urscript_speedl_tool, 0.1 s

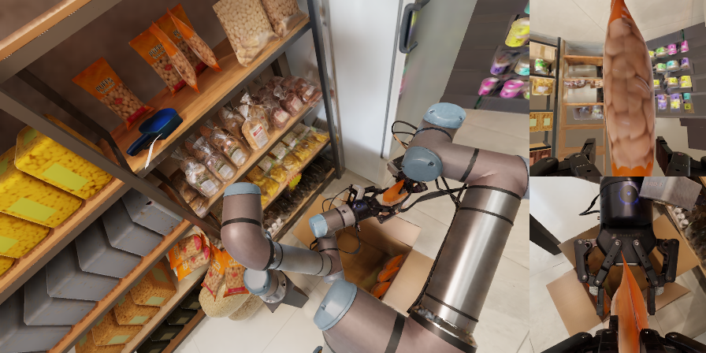R 225 763 385, -18 98 -5, -31 -1 95, 17. L 209 820 385, 94 16 31, -32 -1 95, 64. Camera 1805, -28 78 56, 94 34 0

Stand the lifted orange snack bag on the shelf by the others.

speedl(in_tool([0.000, 0.000, 0.000, 0.00, 0.00, 0.00]), a=5) # right
rq_move(208) # right
speedl(in_tool([0.000, 0.000, 0.000, 0.00, 0.00, 0.00]), a=5) # left
rq_move(78) # left
